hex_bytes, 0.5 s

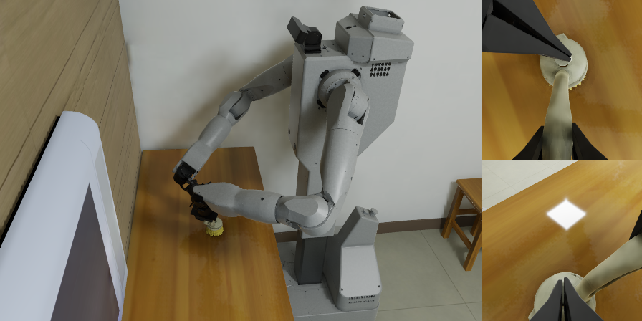R -111 1250 1438, 65 54 -53, -63 0 -78, 2. L -130 1219 1367, 5 91 41, 96 7 -28, 22. Camera 1343, 0 56 83, 100 0 0

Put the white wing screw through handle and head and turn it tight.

7DF8558168447F97D6FFF7E88078538057FC7EBFFF
